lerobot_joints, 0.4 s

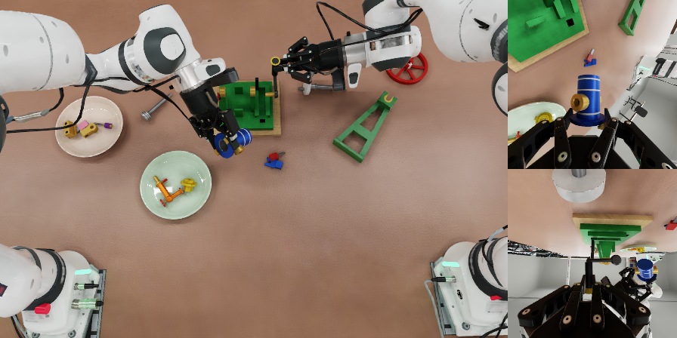R joints 17 36 8 -109 99 119 32, 537 -50 152, -1 97 -26, -100 -2 -4, 17. L joints -24 22 -14 -117 -41 112 17, 303 91 148, -63 -39 -67, -25 -72 65, 68. Camera -66 13 1039, 33 1 -94, -2 -100 -2
{"right_j1.pos": 17.4, "right_j2.pos": 35.7, "right_j3.pos": 8.4, "right_j4.pos": -109.4, "right_j5.pos": 99.3, "right_j6.pos": 119.4, "right_j7.pos": 32.2, "right_grip.pos": 19, "left_j1.pos": -23.7, "left_j2.pos": 21.9, "left_j3.pos": -14.4, "left_j4.pos": -117.1, "left_j5.pos": -41.1, "left_j6.pos": 111.9, "left_j7.pos": 17.0, "left_grip.pos": 77}

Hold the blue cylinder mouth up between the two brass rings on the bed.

{"right_j1.pos": 18.1, "right_j2.pos": 37.4, "right_j3.pos": 9.1, "right_j4.pos": -107.1, "right_j5.pos": 101.8, "right_j6.pos": 120.6, "right_j7.pos": 30.8, "right_grip.pos": 0, "left_j1.pos": -17.8, "left_j2.pos": 32.8, "left_j3.pos": -11.8, "left_j4.pos": -99.4, "left_j5.pos": -52.0, "left_j6.pos": 96.3, "left_j7.pos": -14.7, "left_grip.pos": 31}
